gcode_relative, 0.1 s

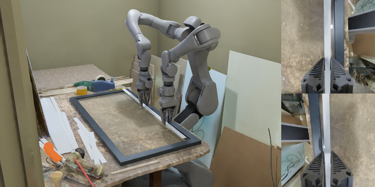R 298 -80 48, 0 0 -100, 100 8 0, 30. L 273 228 42, 0 0 -100, -100 -8 0, 23. Camera 975 1684 816, -32 -88 -34, -94 35 0

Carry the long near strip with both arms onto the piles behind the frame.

T1 G91 G1 X0.0 Y0.0 Z0.0 A0.0 B0.0 C0.0 S29.0
T2 G91 G1 X0.1 Y0.1 Z1.4 A0.0 B0.0 C0.0 S16.9
